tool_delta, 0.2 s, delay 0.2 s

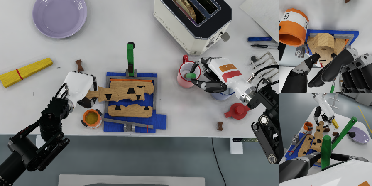R 150 1025 283, -91 41 1, -12 -29 95, 15, tips -49 112 194, -57 151 212, -54 106 159, -75 108 152, -95 111 146. L -144 1173 264, 62 78 -4, 3 4 100, 21, tips 34 115 188, 39 170 196, 42 129 142, 58 138 132, 77 145 123. Camera 1260, 0 97 22, 100 0 0

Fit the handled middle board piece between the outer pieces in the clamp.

R493502493500499502485t500500500i500499500 L488500513502506504479t500500500i500500500r500500500
